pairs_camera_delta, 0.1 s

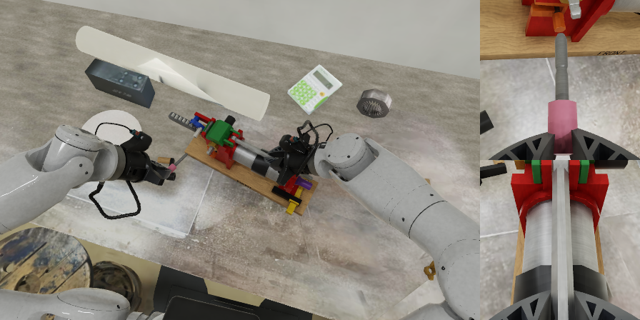R 84 -3 883, -61 -4 79, 49 -80 34, 12. L -183 29 832, 48 13 87, 76 43 -49, 16. Camera 965, 0 -39 -92

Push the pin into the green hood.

R: position x=+0 y=+0 z=+0 rotation rx=+0.0 ry=+0.1 rz=+0.0 grip=-12 | L: position x=+57 y=+0 z=+19 rotation rx=-0.4 ry=-1.7 rz=-2.7 grip=-16
